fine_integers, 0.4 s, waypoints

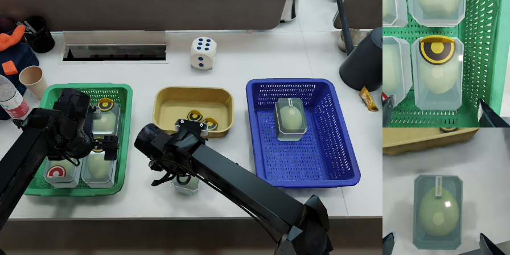R 331 21 132, 38 -11 -92, -22 -98 2, 88. L 350 266 140, 23 0 -97, 2 -100 0, 88. Camera -1 4 872, 51 1 -86, 2 -100 0
33079,2077,13161,29960,-3283,6167,8794,35024,26593,14050,-31193,-245,-3647,8790

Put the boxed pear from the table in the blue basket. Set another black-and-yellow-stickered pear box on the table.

35034,1885,5414,29839,-3703,6190,8838,36390,26745,6591,-31325,-451,-1550,8840
